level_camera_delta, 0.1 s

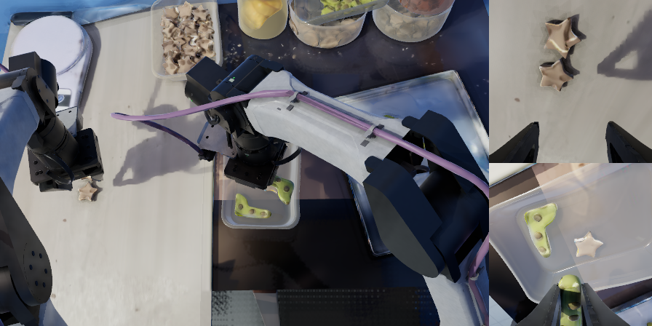R -31 758 314, 3 100 -1, 37 0 93, 14. L -324 765 315, 1 100 -5, 96 0 29, 47. Camera 860, -7 91 40, 100 8 0

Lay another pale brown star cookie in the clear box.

R494506499500494503498 L491500508505504500501
